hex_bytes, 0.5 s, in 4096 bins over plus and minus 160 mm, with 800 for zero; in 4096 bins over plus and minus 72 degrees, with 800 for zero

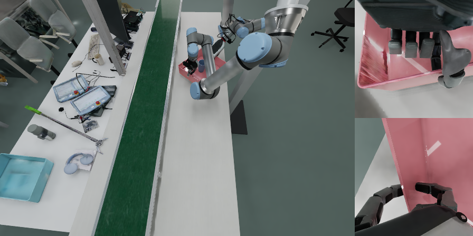R 374 1024 1195, 19 90 40, -75 40 -53, 5, tips 17 127 186, 20 148 183, 5 133 125, -17 130 124, -39 129 119. L 103 1024 963, -48 82 -31, 40 52 75, 8, tips -27 120 191, -26 144 188, -13 128 130, 9 128 128, 30 129 121. Camera 1105, 0 89 45, 100 0 0

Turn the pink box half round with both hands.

6AE82880E7D87A973CFFF80080080080080080080080080080080080080080080070D7A27BD83778E742FFF8008008008017F47F9800800800800800800800800800
